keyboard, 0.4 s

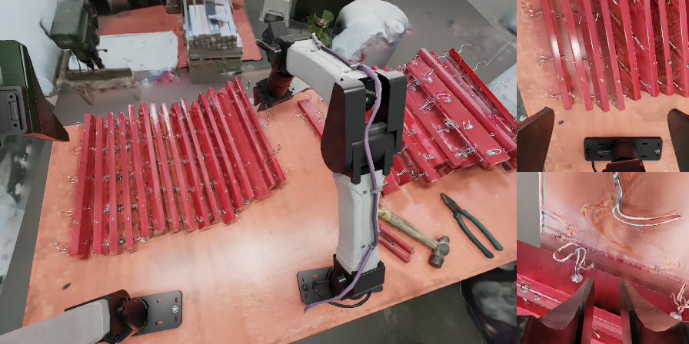R 34 506 470, -9 94 33, 45 33 -83, 19. L -311 255 168, -5 89 45, 99 -1 13, 87. Camera 553, 5 90 42, 100 -6 0

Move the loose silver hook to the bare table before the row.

R> d18 w12 i2 q2 l4 z15
